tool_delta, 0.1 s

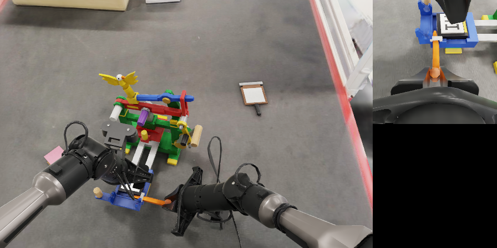R -42 720 254, -72 67 18, 25 0 97, 15. L -148 682 311, 8 96 28, -97 1 25, 80. Camera 795, 0 83 56, 100 0 0

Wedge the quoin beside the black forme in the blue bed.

R500500500500500500485 L504496497499502500500
